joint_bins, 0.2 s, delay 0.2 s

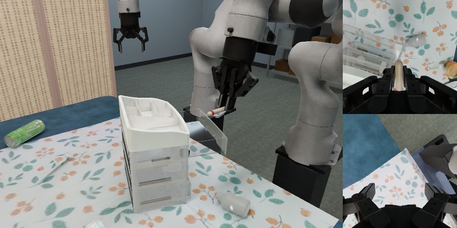R joints -21 -41 -13 -152 -8 111 52, 271 -441 306, -1 2 -100, -82 57 2, 85. L joints -5 -36 -8 -157 -4 133 130, 382 166 283, 21 -2 -98, 7 100 -1, 14. Camera 876 536 527, -59 -69 -42, -76 65 0

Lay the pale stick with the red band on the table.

128 128 128 128 128 128 128 255 135 138 143 114 135 152 144 0
